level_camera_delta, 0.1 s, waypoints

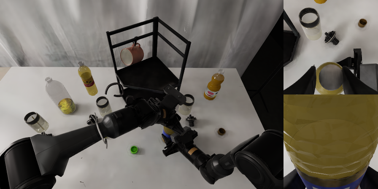R 106 657 300, -47 41 78, 86 1 51, 64. L 104 520 305, 52 76 39, 60 0 -80, 37. Camera 717, -2 79 62, 100 3 0

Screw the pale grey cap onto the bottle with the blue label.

R500500500500500501460 L500500500500500500492
